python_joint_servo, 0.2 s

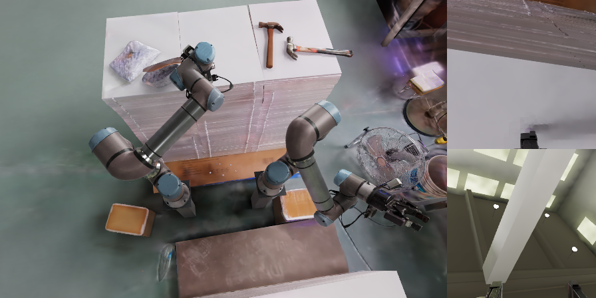R joints -60 -93 132 -247 -86 337, -333 -644 1205, -72 -50 47, 35 -86 -38, 62. L joints 36 -100 85 -87 -65 -60, 468 54 1124, 46 9 -88, -17 99 1, 1. Camera -340 44 2097, 38 -5 -92, -12 -99 0
right.servo_j([-1.046, -1.619, 2.300, -4.303, -1.499, 5.883])
right.gripper.move(0.062)
left.servo_j([0.637, -1.746, 1.476, -1.522, -1.138, -1.045])
left.gripper.move(0.001)

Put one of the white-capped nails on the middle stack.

left.servo_j([0.638, -1.746, 1.477, -1.524, -1.138, -1.044])
left.gripper.move(0.016)
